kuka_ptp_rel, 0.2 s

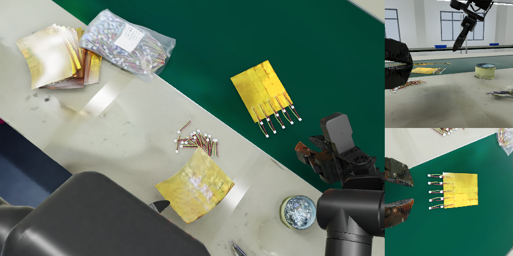R joints -20 -27 32 -88 12 43 51, 469 -149 108, 24 44 -87, 88 -48 0, 23. L joints 22 25 -73 -84 -58 50 50, 150 40 108, 93 -31 -20, -19 8 -98, 1. Camera 155 -38 1164, 17 12 -98, 60 -80 0

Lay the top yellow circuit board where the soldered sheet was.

R: GRIP(24.1)
L: PTP_REL {A1 -4.56, A2 -2.25, A3 -3.84, A4 6.02, A5 -1.76, A6 -4.17, A7 -2.09}
L: GRIP(0.0)
